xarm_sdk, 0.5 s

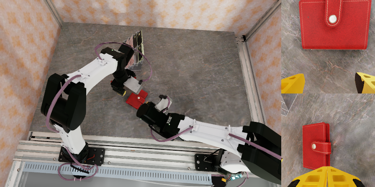R 229 18 71, 63 26 -74, -40 -71 -59, 0. L 325 128 68, -5 -20 -98, -88 46 -5, 61. Camera 8 51 780, 37 1 -93, 6 -100 1
right.set_servo_cartesian([228.7, 17.9, 71.1, -141.5, -19.9, -44.5])
right.set_gripper_position(0)
left.set_servo_cartesian([324.6, 127.6, 68.2, -177.2, -11.3, -118.3])
left.set_gripper_position(557)

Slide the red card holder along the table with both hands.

right.set_servo_cartesian([227.3, 18.6, 71.2, -142.1, -20.0, -44.4])
left.set_servo_cartesian([314.0, 129.4, 68.0, -180.6, -11.7, -118.9])
left.set_gripper_position(566)
